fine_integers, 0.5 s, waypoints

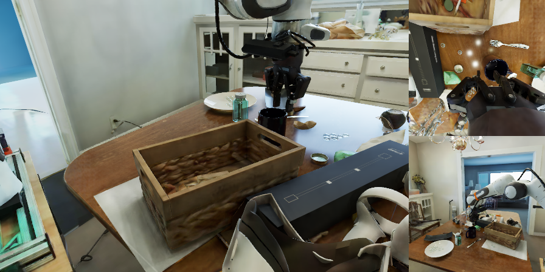R 686 -309 131, 0 0 -100, 15 99 0, 40. Camera 112 -704 388, 54 71 -45, 78 -62 -6
68629,-30946,13053,-2342,-31291,-67,4044

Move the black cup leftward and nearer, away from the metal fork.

68596,-31060,8541,-2387,-31236,-46,3565
